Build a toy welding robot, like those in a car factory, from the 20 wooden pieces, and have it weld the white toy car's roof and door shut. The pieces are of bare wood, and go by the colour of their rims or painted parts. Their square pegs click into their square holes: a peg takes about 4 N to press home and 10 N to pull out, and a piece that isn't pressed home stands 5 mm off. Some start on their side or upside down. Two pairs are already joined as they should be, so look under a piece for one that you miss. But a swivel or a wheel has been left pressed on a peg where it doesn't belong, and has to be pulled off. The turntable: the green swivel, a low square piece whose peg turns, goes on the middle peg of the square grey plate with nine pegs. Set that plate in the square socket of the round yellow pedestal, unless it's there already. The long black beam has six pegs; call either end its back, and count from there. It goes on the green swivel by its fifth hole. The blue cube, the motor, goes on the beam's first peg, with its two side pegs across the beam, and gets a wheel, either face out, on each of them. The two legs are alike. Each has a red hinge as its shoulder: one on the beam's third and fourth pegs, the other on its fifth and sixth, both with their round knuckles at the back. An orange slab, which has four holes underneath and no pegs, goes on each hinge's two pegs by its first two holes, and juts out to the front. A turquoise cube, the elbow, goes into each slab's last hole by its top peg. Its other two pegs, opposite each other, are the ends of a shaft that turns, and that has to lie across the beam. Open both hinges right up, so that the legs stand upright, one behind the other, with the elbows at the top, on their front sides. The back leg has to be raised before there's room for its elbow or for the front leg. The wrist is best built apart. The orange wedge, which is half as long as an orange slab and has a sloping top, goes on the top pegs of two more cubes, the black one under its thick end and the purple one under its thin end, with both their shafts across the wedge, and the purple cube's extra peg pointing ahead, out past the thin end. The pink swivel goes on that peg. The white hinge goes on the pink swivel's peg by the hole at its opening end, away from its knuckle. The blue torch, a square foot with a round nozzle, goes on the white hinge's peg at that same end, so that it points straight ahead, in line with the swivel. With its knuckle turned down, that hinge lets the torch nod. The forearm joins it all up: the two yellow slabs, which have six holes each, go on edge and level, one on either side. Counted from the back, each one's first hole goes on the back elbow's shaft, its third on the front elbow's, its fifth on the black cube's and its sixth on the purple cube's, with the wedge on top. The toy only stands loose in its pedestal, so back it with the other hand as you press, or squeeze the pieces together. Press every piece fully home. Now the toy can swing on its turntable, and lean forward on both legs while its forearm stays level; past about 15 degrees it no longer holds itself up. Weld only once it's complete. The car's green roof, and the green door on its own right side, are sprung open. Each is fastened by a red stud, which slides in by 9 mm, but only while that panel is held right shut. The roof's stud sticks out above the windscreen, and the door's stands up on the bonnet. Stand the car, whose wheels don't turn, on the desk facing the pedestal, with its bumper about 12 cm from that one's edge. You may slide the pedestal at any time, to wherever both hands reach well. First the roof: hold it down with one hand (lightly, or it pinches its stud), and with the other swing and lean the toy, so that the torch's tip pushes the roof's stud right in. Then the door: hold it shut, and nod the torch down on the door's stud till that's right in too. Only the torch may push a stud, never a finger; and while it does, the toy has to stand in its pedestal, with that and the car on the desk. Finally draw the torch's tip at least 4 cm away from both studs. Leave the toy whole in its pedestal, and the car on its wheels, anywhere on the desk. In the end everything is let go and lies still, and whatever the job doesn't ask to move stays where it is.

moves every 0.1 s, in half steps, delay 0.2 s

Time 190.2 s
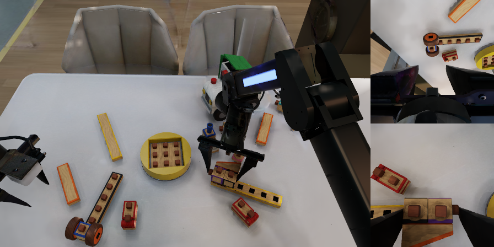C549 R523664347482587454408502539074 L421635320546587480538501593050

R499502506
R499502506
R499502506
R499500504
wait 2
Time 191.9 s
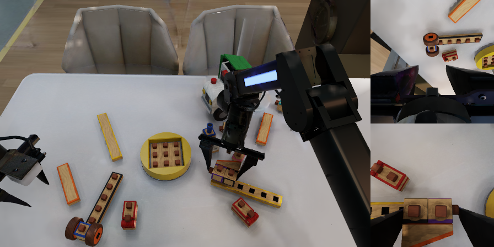C549 R523665349480586454408500540074 L421635320546587480538501593050

R501512504
R502514502
R500514500
R500508502
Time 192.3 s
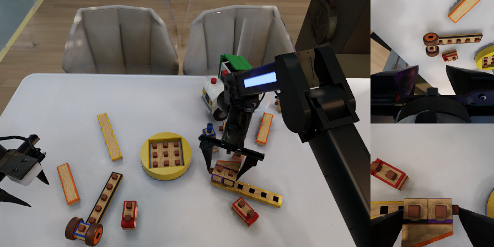C549 R523666349480586453408500540074 L421635320546587480538501593050

R500508502
R500508502
R500506502
R500508502
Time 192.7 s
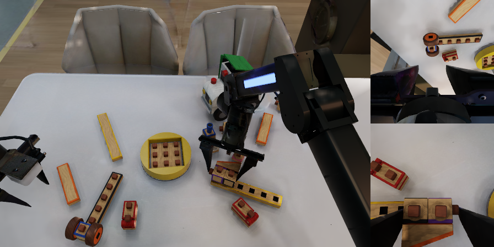C549 R523666349480586453408500540074 L421635320546587480538501593050

R500508502
R500506502
R500506502
R500506500
R500506502
R500506502
R500504500
R500504502
R499512504
R501518506504498499490
R501524510506498499490
R502532512510498497490
R504536517512496498490
R503544521515496496490
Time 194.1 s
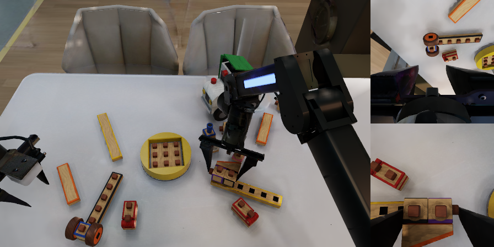C549 R523666349480585452408501540074 L421635320546587480538501593050

R504542519510496497490
R504542519508496499490
R504542519510496499490
R504542519512494498490
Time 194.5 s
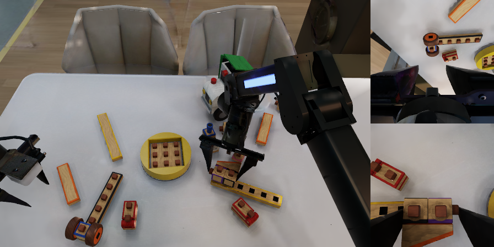C549 R523667349479585451409501541074 L421635320546587480538501593050

R504542519521494495490
R504540519530494490490
R504542519526494489490
R503542521519494492490
